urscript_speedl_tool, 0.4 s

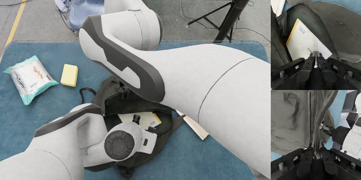R -44 604 246, -2 90 -44, 16 -43 -89, 9. L -14 769 152, 9 95 30, -31 32 -90, 3. Camera 847, -1 92 39, 100 1 0

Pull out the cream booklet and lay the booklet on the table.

speedl(in_tool([0.000, 0.001, -0.004, 0.00, 0.00, 0.00]), a=5) # right
rq_move(255) # right
speedl(in_tool([0.007, 0.027, -0.037, -0.22, -0.01, 0.00]), a=5) # left
rq_move(255) # left
